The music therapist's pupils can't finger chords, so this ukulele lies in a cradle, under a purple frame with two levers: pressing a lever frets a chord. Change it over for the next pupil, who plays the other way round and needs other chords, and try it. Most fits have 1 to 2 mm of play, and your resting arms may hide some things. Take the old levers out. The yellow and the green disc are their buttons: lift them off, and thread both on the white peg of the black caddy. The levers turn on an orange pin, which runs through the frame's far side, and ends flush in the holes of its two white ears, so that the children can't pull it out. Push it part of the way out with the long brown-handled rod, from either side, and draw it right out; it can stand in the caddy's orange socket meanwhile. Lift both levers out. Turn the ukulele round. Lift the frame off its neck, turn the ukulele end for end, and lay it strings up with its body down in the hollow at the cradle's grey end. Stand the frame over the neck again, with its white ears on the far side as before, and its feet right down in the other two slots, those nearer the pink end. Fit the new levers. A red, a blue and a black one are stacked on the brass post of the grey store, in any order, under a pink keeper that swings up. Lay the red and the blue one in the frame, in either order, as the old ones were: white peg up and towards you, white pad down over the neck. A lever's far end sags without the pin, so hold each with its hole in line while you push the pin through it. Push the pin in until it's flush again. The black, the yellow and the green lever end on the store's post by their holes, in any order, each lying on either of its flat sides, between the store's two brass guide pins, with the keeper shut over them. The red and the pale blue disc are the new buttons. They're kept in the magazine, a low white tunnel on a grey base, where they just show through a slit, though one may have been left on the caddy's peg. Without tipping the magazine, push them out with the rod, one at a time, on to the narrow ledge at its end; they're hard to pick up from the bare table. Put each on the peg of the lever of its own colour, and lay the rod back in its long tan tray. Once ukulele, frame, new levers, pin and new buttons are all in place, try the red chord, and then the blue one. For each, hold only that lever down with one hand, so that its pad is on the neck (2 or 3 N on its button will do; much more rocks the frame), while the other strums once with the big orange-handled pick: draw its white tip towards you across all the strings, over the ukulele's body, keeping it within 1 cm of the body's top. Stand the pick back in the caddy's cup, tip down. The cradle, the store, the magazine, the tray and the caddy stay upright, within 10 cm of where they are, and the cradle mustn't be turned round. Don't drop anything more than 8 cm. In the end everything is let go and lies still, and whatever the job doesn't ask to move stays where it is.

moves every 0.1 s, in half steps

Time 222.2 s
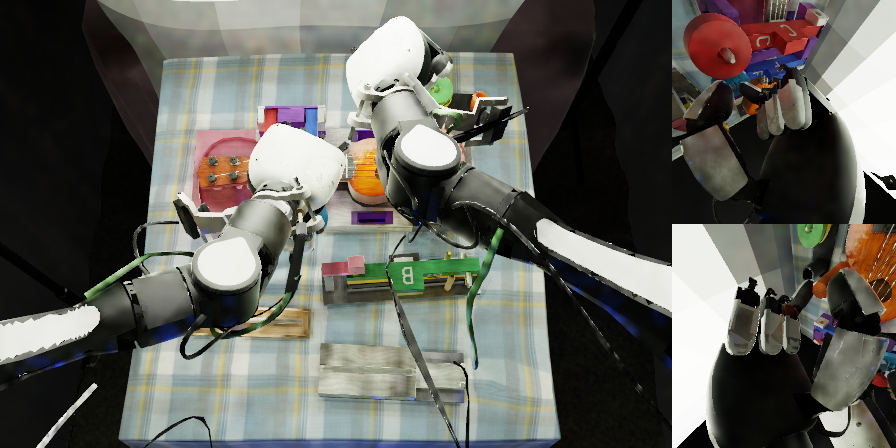C570 R520687353501600506524505403018 L488697324526596492528501596008

L495500503
L495500503
L495500503
L493500504
L495500503
L495500503
L495500503
L495502503
L493502504
L493502504
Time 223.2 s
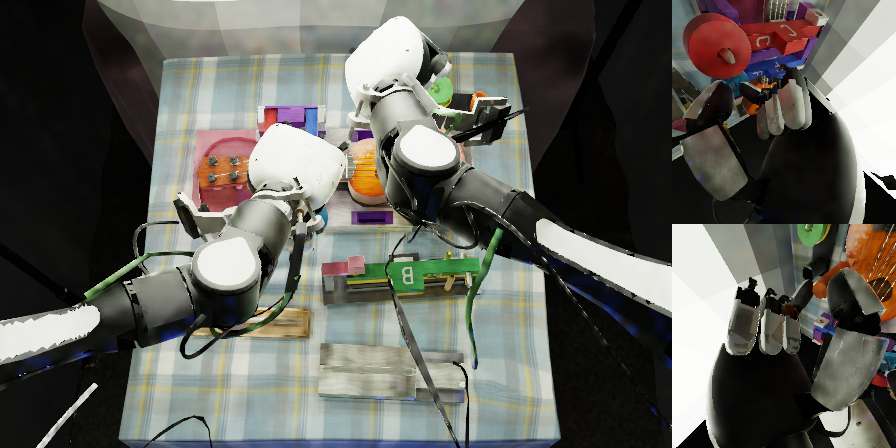C570 R520687353501600506524505403018 L488697324526596492528501596007

L492502502
L494502501
L494502501
L497502502
L497502502
L494502501
L492502502
L494502501
L494502501
L494502501
L497502502
L497502502
R501500486 L494502501
R499500470 L494502501
R497500460 L494502501
R500502456 L494502501
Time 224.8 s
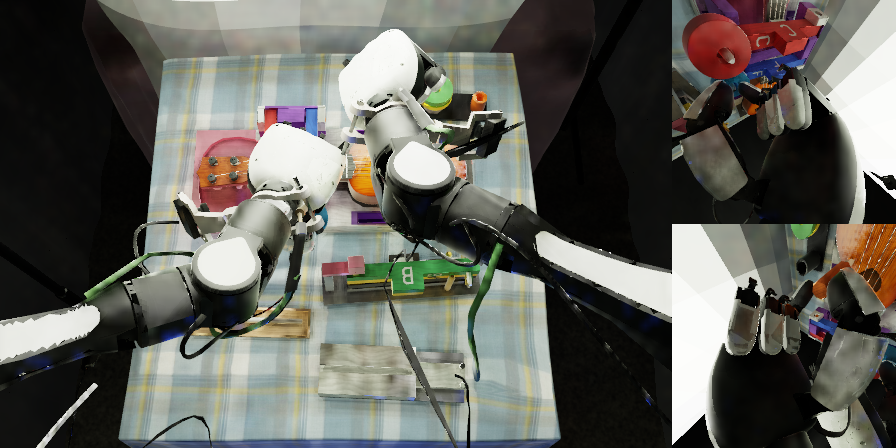C570 R518687349500600506525506403018 L488697324526596492528501596007

R505502458 L495502503
R505502458497502499490 L496502500
R504500459 L494502501
R504500459 L494502501
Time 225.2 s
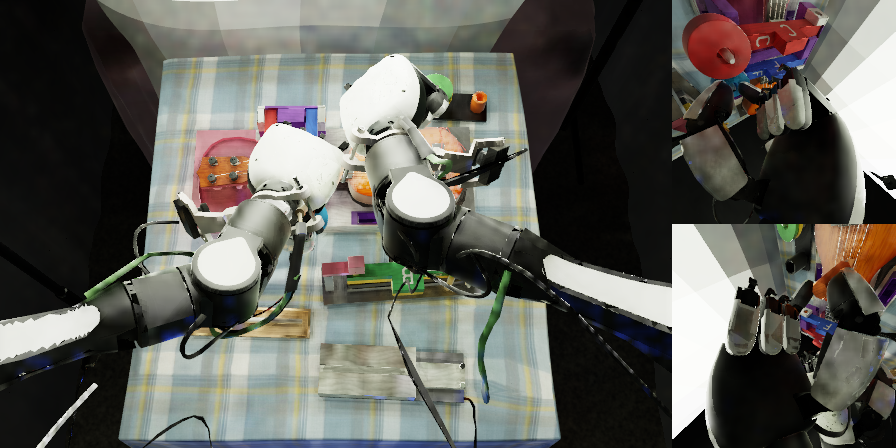C570 R518687341501600505524505403018 L488697324526596492528501596007

R502500457 L494502501
R504500459 L496502500
R503500473 L496502500
R505500488 L497502502
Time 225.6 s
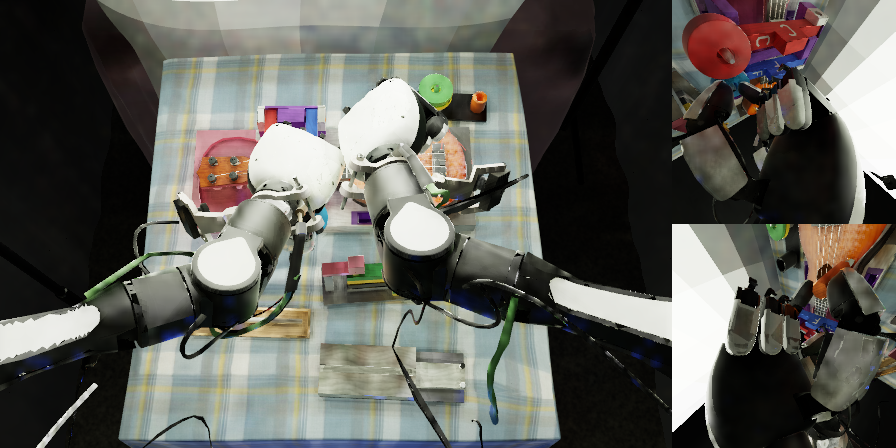C570 R518687334501600505524505403018 L488697324526596492528501596007

R505500497 L496502500
R506500499 L494502501
R504500500 L494502501
L495502503
L494502501
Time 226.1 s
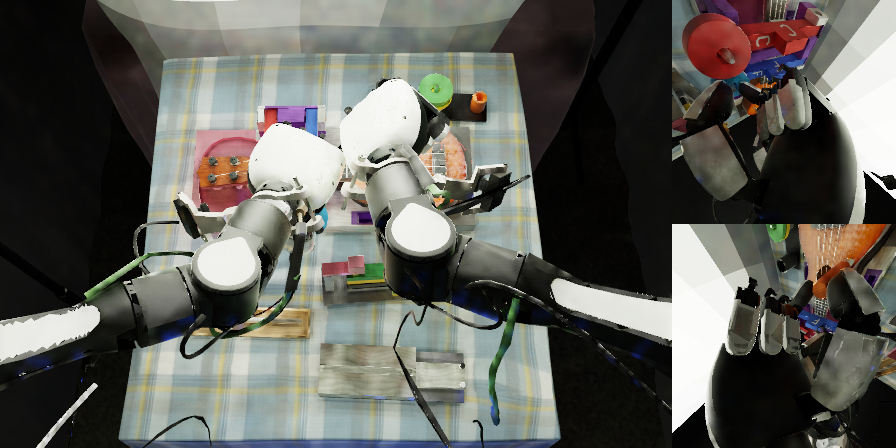C570 R518687334501600505524505403018 L488697324526596492528501596007

L494502501
L494502501
L496502500
L496502500
L496502500
L496502500
R502478499499500498490 L495480503
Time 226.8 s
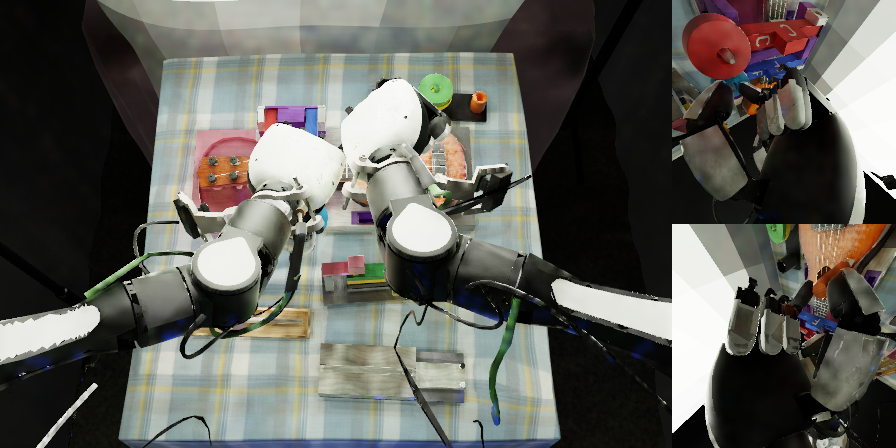C570 R519687334501600504524504403018 L487697324525596492528501596007

R502456496500500496490 L493460504502496503500
R494458534 L493444504
R484474572 L490434506507498500500
R482494608 L455434494506502506515
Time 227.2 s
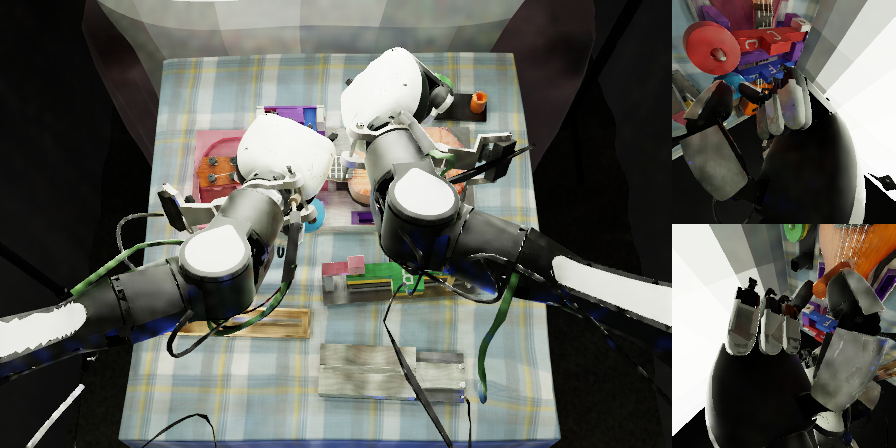C570 R519681342504600505524504403018 L483691324520598491526503596008

R472502626 L417440481504502511515
R468504635 L385442477503500512529
R466502636 L371440478504500514526
R469510606 L369440477505498516525
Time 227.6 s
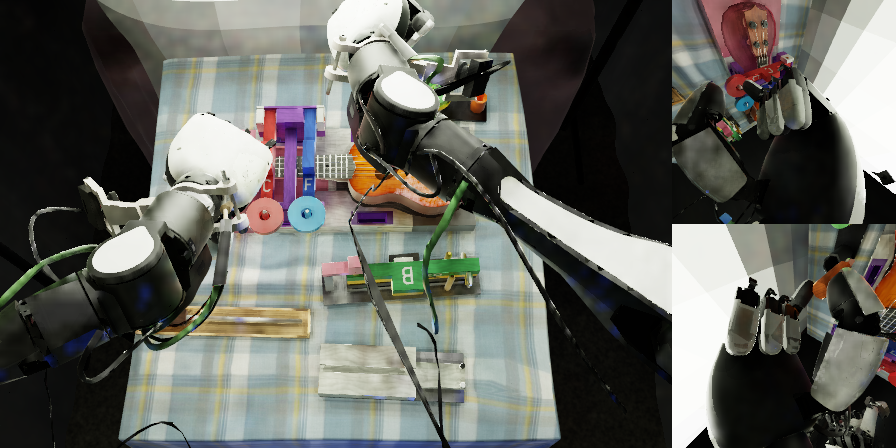C570 R516682365504600504524503403018 L462683319506599490528508596027

R473518581 L369440475505498513517
R480518542 L386448476504498511512
R488516514 L399452483505496509508
R492514502 L443468489505496501506
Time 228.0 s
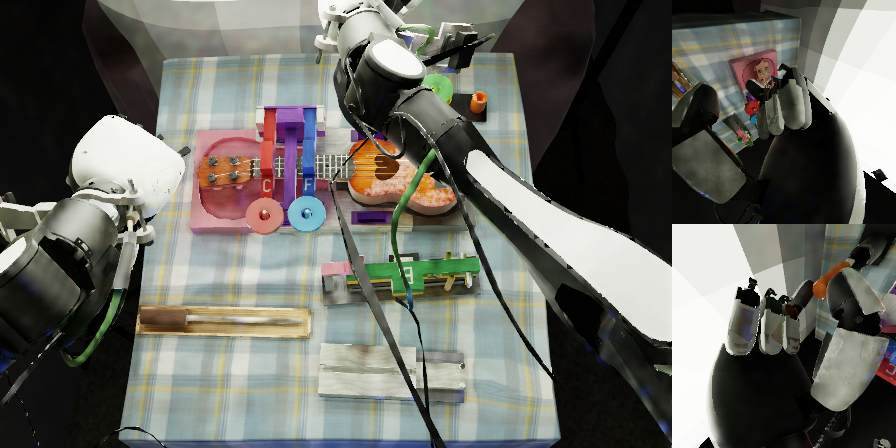C570 R513685373503600505523504403018 L441675315495599490528511595036

R494512501 L482482497505496497505
R497510502 L503490498504500495505
R496512500 L510490501503502498505
R496508500 L510490501503502498505
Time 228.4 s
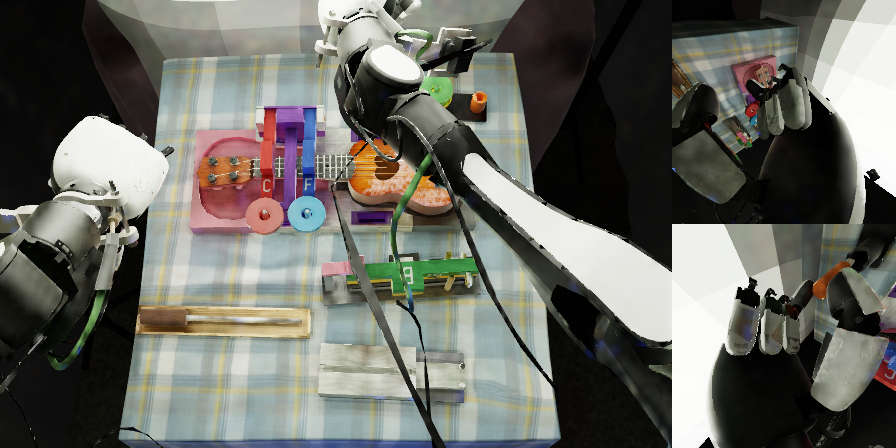C570 R513687373503600505523504403018 L439674314496599490526510596037

R496502500 L511492503
R494498501 L507494500
R494498501 L503496501
R494500501
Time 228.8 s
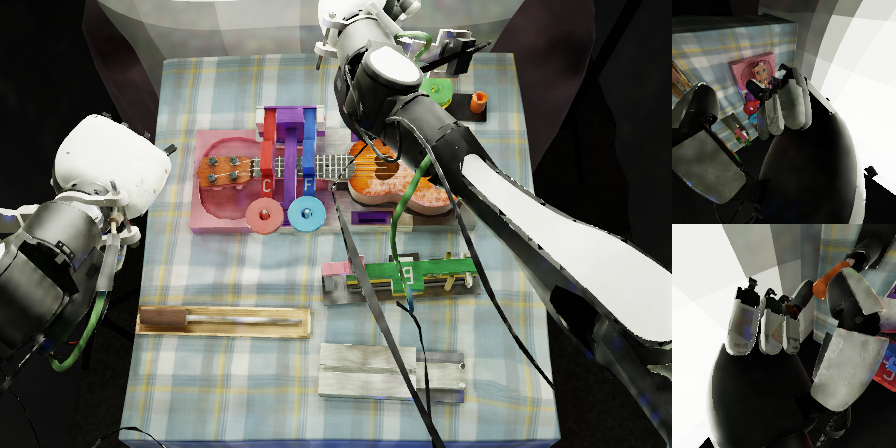C570 R513687373503600505523504403018 L440674314497600491527509596038

R496498500
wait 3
R498504501
R496508500498498501490
R496514500
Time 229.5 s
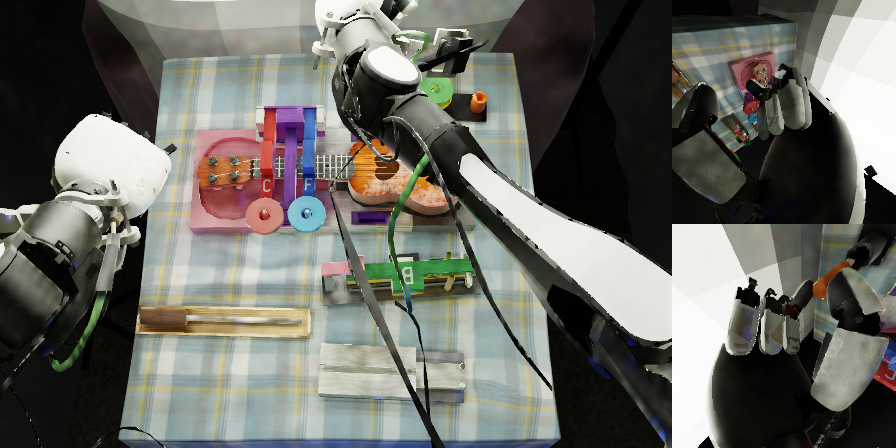C570 R512688373502600505524504403018 L440674314497600491527509596038

R500520500
R502524499
R502522499
R500520500
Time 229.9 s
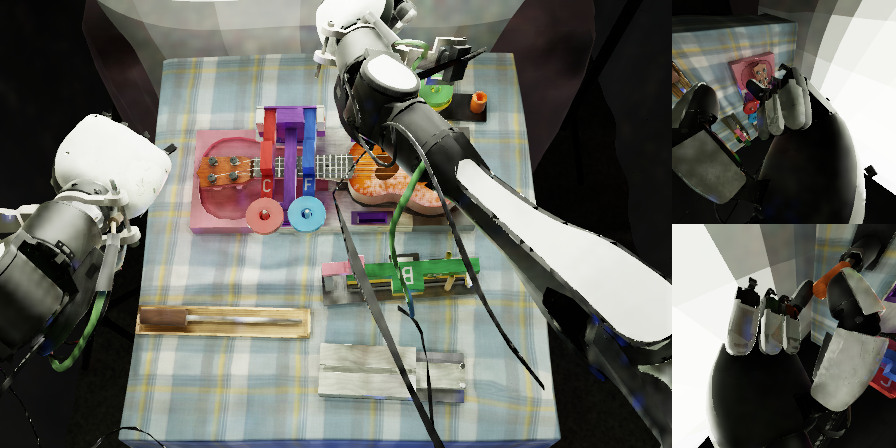C570 R512692373502600504524503403018 L440674314497600491527509596038

R500520500
R500522500
R500522500
R497514499
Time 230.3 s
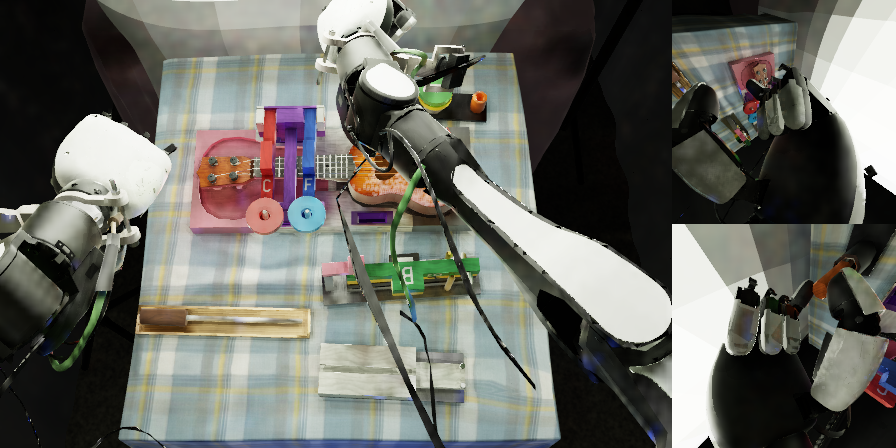C570 R512695373503600504524504403018 L440674314497600491527509596038

R497506499
R497504499
R497504499
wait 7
R499502498
R499506498
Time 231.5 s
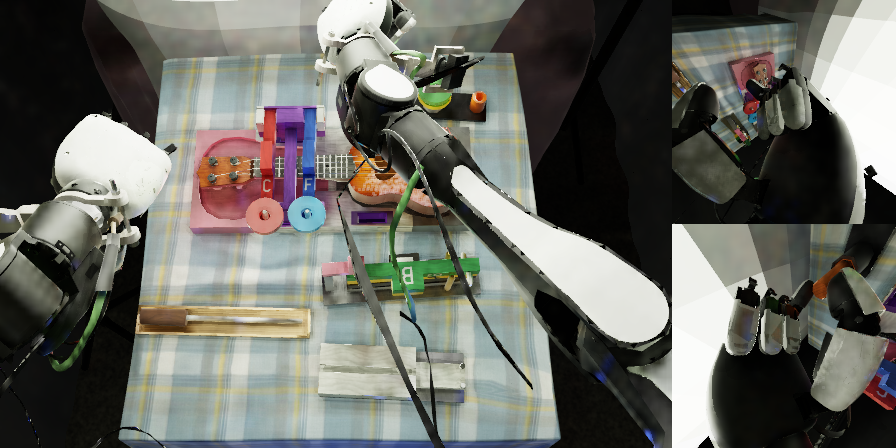C570 R512696373503600504524504403018 L440674314497600491527509596038

R499508498
R500508500
R500504500
R500504500
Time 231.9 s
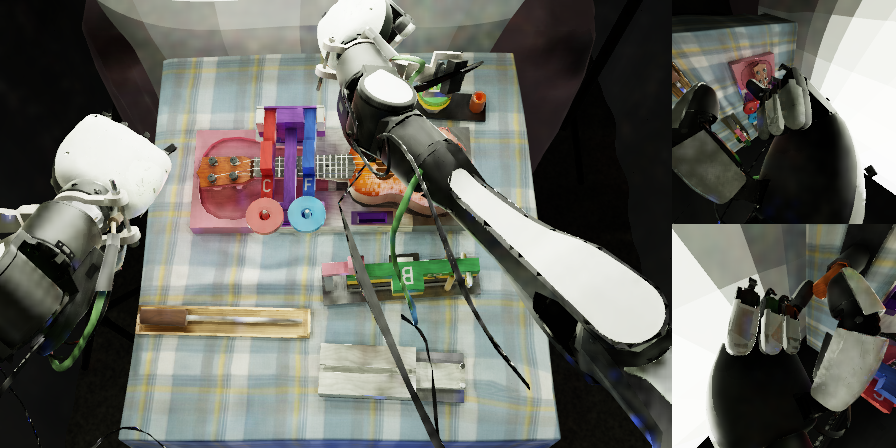C570 R512698373502600504524503403018 L440674314497600491527509596038

hold
hold
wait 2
R501498502500500500523
R501496502500500500523
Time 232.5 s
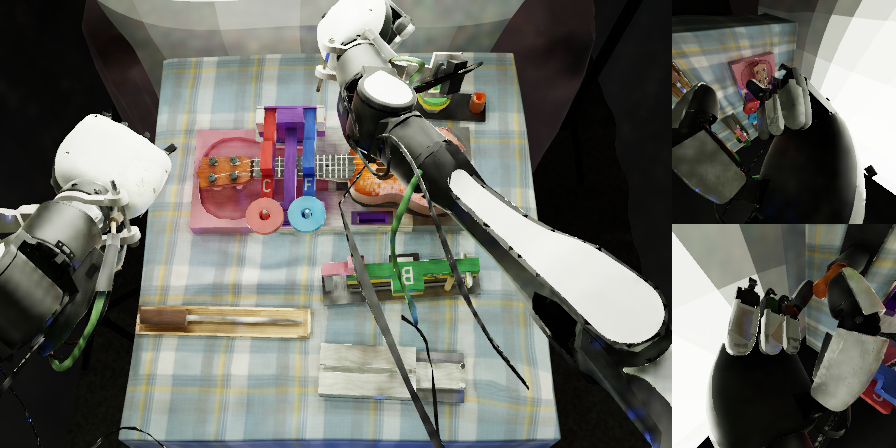C570 R512698373502600504525503403021 L440674314497600491527509596038

R500496500500500500518
R503496501502500499511
R505492501501500497508
R504486502499500498506
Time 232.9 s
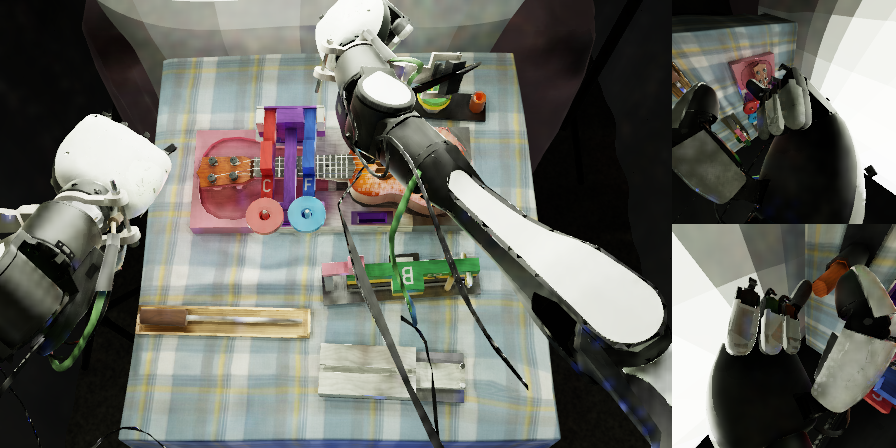C570 R512698373503600504525503403030 L440674314497600491527509596038

R508462493500500500505
R511436487501500502505
R542438450498500501507
R577454418496502500507
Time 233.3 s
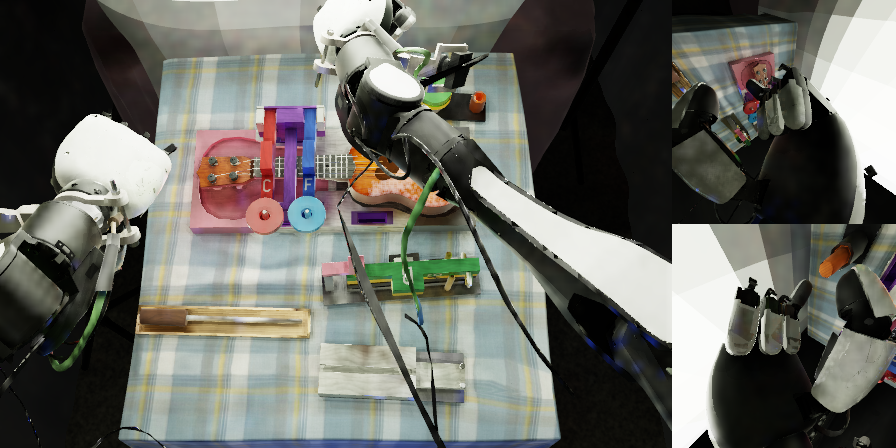C570 R511689369502600504527503404031 L440674314497600491527509596038

R602466394493504500508
R611470389493504500507
R606466389495504499508
R602464389496502500508
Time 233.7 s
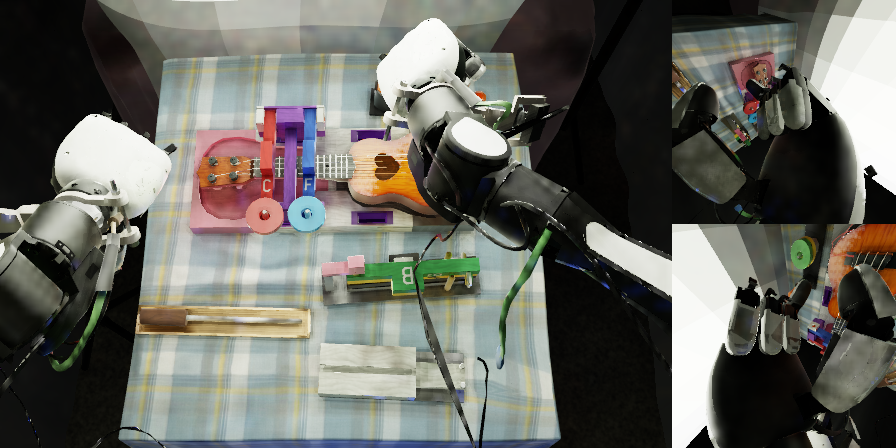C570 R529684349503600499526498403035 L440674314497600491527509596038

R598466387496502500508
R601468387495502499507
R601466387493504500506
R598466387494504501505
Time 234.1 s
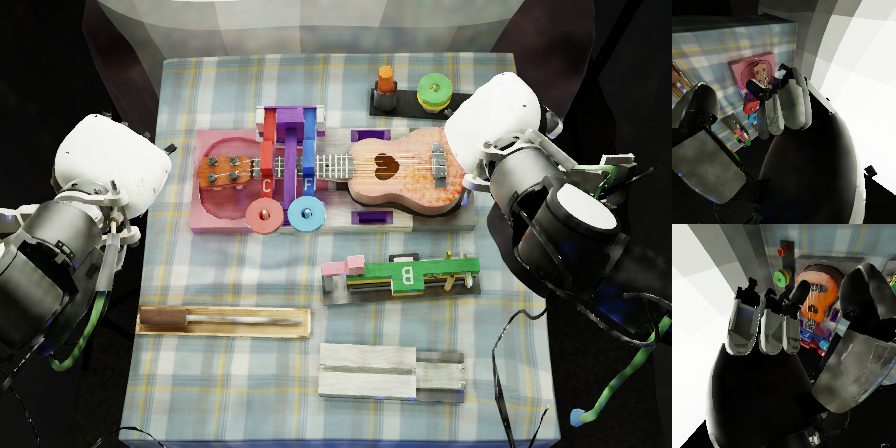C570 R547677326503600494527493404038 L440674314497600491527509596038

R587472403497504502505
R574478417497506502500
R546488452
R521494481
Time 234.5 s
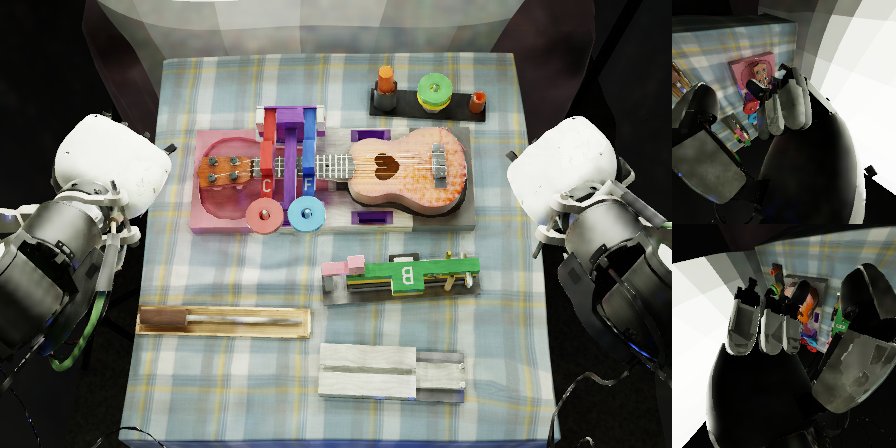C570 R558674313502600491524491403038 L440674314497600491527509596038

R507498496
hold
hold
hold
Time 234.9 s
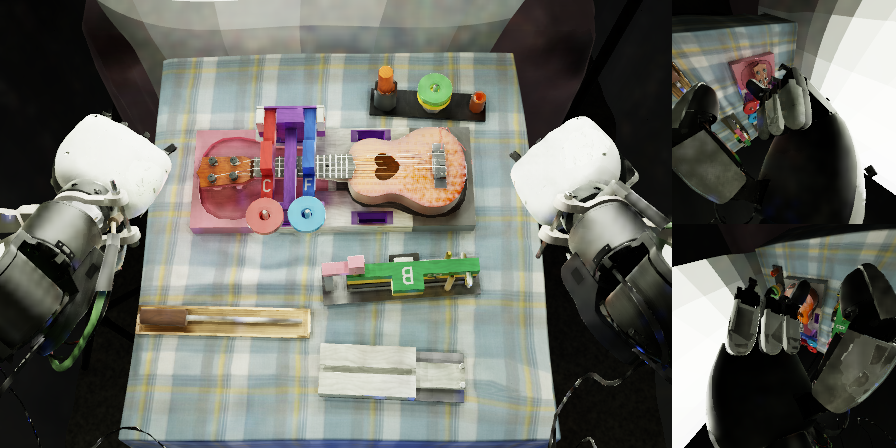C570 R559674313502600491524491403038 L440674314497600491527509596038

hold
hold
hold
hold
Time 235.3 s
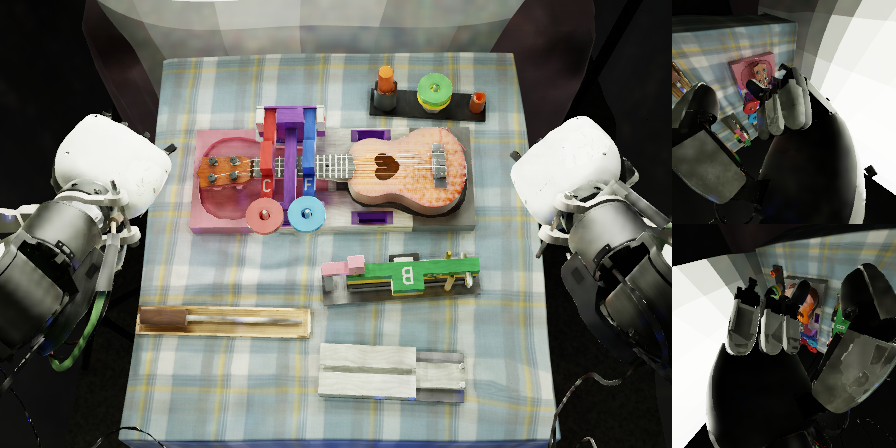C570 R559674313502600491524491403038 L440674314497600491527509596038

hold
hold
hold
hold
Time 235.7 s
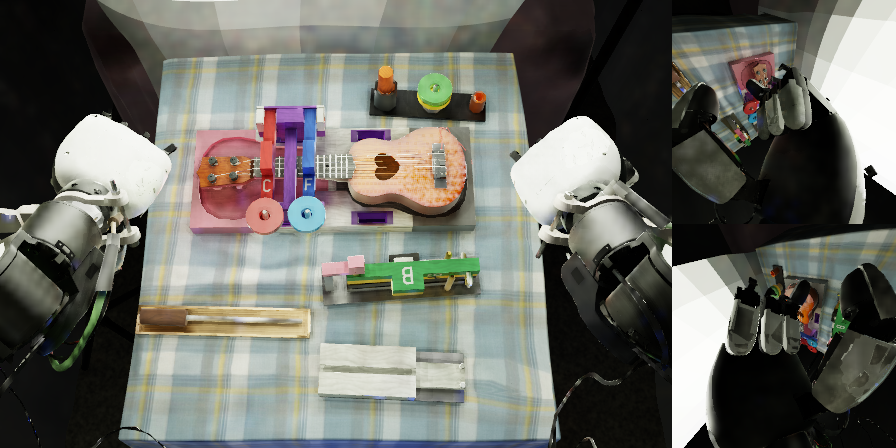C570 R559673313502600491524491403038 L440674314497600491527509596038

done
